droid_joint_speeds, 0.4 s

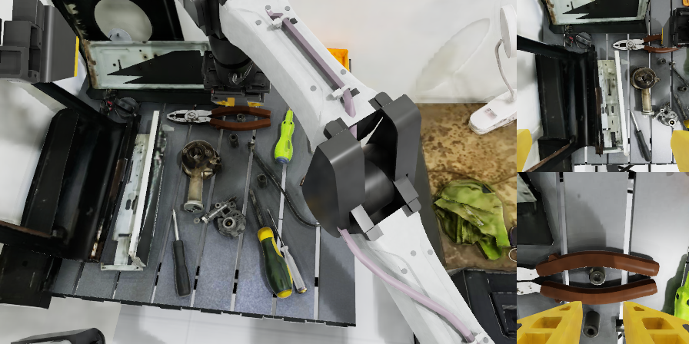R joints 38 159 165 -88 5 36, 431 93 65, 17 3 -99, 3 -100 -2, 25. L joints 12 77 98 -85 7 11, 273 270 310, 46 -2 -89, -1 -100 2, 94. Camera 48 3 555, 45 9 -89, 10 -99 -5

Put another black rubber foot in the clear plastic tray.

[0.00, 0.04, 0.06, -0.03, 0.00, 0.00, 0.74, 0.00, 0.00, 0.00, 0.00, 0.00, 0.00, 0.00]
